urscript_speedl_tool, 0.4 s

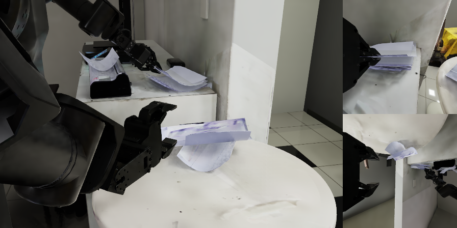R -2 250 617, 51 0 86, 0 -100 -1, 70. L -52 283 1258, 65 64 40, -60 76 -24, 4. Camera 462, 0 35 94, 100 0 0

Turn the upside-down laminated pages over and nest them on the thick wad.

speedl(in_tool([0.000, 0.000, 0.000, 0.00, 0.00, 0.00]), a=5) # right
rq_move(88) # right
speedl(in_tool([-0.001, 0.013, 0.013, 0.00, 0.00, 0.00]), a=5) # left
rq_move(255) # left
